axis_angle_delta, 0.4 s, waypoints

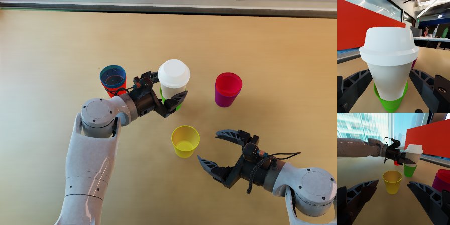R 396 -52 109, 53 79 -30, 83 -56 -1, 78. L 592 43 104, 62 -76 -22, -78 -63 0, 72. Camera 102 48 813, 49 2 -87, 3 -100 0

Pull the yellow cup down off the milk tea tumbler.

right position: 0.0 0.0 0.0; rotation: 0.37 -0.82 0.44 0.7; gripper: 7.9
left position: 0.0 -0.1 0.0; rotation: 0.51 0.83 -0.25 0.4; gripper: 7.9
